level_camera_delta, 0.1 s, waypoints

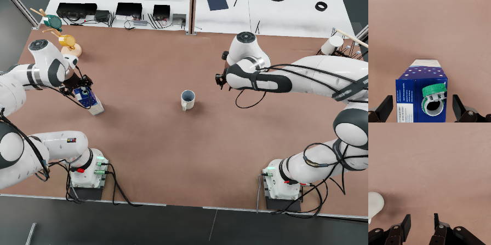R 230 906 561, 0 100 0, 98 0 -21, 40. L -536 926 538, 0 100 1, 87 0 48, 89. Camera 1117, 1 93 37, 100 -1 0

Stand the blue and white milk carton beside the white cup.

R501499500501500500499 L500518500499501500500
